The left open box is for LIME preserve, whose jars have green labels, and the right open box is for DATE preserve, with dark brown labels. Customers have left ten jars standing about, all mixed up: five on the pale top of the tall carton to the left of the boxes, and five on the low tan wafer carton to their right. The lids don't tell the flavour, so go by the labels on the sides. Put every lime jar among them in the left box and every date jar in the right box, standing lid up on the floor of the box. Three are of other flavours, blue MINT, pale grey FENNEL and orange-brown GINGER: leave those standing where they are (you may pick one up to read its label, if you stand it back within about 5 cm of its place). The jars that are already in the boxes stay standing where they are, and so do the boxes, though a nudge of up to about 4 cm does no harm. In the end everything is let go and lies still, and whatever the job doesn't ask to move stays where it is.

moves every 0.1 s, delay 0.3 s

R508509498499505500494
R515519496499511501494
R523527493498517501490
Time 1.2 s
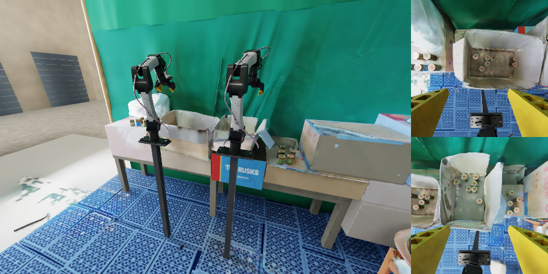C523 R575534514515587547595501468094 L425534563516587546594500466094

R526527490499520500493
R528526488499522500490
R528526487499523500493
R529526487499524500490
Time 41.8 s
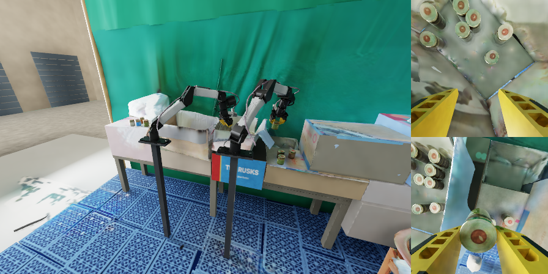C523 R634590533497595531600506492048 L542598543524596512543501410064

R500463508507499494490 L502476509504498495500
R500465508507499494490 L503490504502499498500
R500472506506499495490 L503498501
R500486504503500498490 L504498500
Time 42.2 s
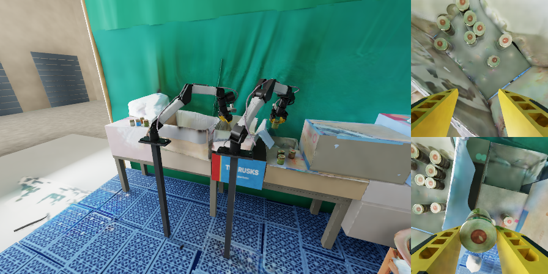C523 R633588533498595532600505493048 L541590546528595517547502412064

L502500500
R500506500 L501503499
R499507499 L500506498
R500507499 L500506498
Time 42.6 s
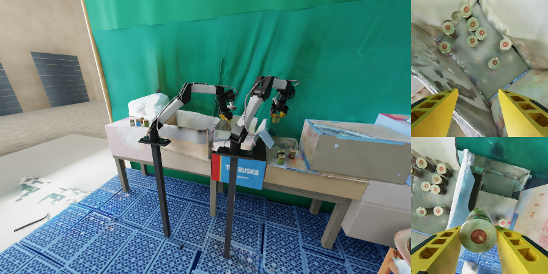C523 R634578535503593538600499494048 L542587547530594519547503412064

R500507500 L500506499
R500507500 L500507499
R500507499 L500507499
R500507499 L500507499
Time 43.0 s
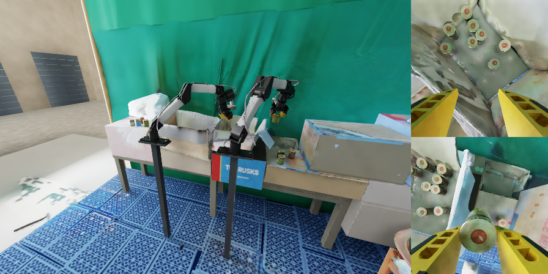C523 R634578535503593538600499494048 L542586547530593519547503412064

R500507499 L500507499
R500506499 L500506499
R500506499 L500503499
R500505499
R500503499
hold
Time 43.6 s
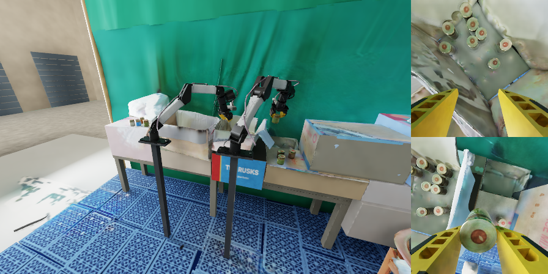C523 R634579535503593538600500494048 L542588547529594519547503412064

hold
R488492502500498500490 L488494505499497500500
R477483504500496500490 L477489510499494501500
R471478505500495500490 L470486512499493501500
R466470506501494498490 L466471517500491498500
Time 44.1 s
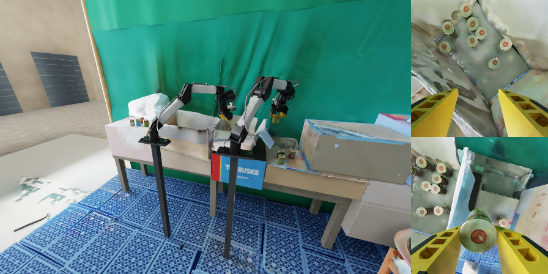C523 R633579535502593537600500494048 L542588547529594519547503412064

R464461505502495496490 L465460518501490496500
R462457505503495496490 L465458518502490496500
R460461505503495496490 L463464518501489497500
R460469505502495496490 L459471516500489499500
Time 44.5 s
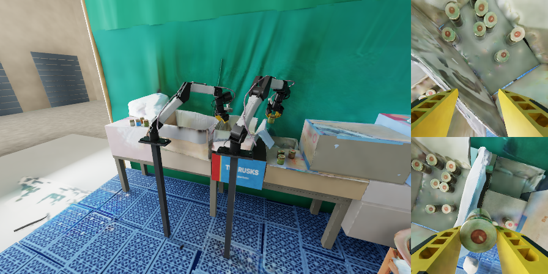C523 R625578537496594534600504500048 L533590550522596517553503415064

R459475504501495497490 L457475516500489500500
R458479504501496498490 L456476515500489500500
R458481504501496498490 L456476514501489499500
R459482504502497497490 L456477513501489499500
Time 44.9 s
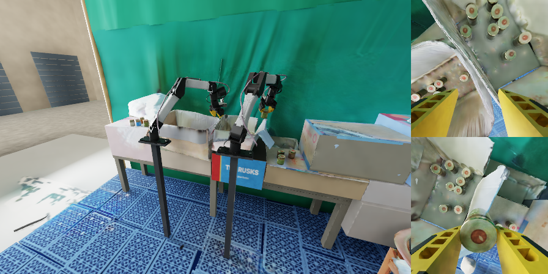C523 R611570541495593536600502507048 L522582556521596519561502421064

R459483505502497497490 L455479513501489499500
R460483506502497497490 L455481513500488499500
R461484506502497497490 L454483512500488499500
R461486506503497496490 L454484511500489499500
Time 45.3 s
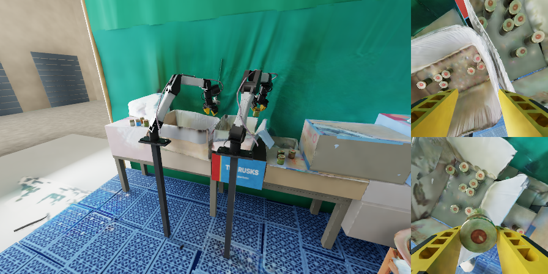C523 R597568545491594534599504514048 L510579561517596520569502428064

R461487506503497497490 L454485510500489499500
R461487505502497497490 L455486509500490499500
R462488506502498497490 L455487508499490500500
R462489506503498497490 L454488507499490500500
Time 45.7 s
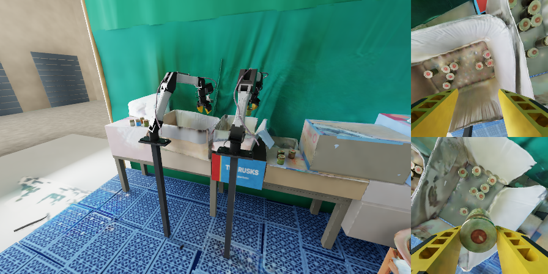C523 R582567549489594533598504520048 L497576566514597520577502436064

R463489506503498497490 L456489507499490499500
R463488505503498497490 L455489506499490499500
R463488506503498497490 L456489505499491499500
R464489506503498497490 L457490505499491499500
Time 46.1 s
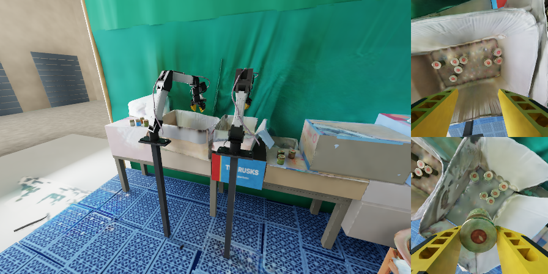C523 R568567553487594532596504527048 L483575571510597520584503446064

R464490507504498498490 L457491505500492498500
R464491508504498498490 L457492504499492498500
R465493509503498498490 L457492504499492499500
R465496509502497498490 L458492504499493499500
